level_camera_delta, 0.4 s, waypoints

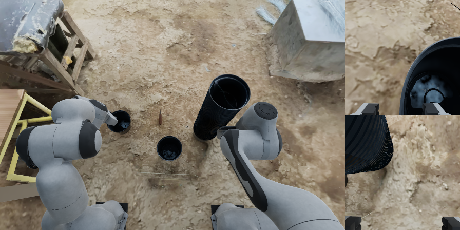R 276 784 250, 0 100 0, 100 0 -1, 78. L -401 1027 483, 34 92 18, 70 -12 -70, 42. Camera 1104, -2 91 42, 100 2 0

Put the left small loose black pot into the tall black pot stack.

L500498504501500498458
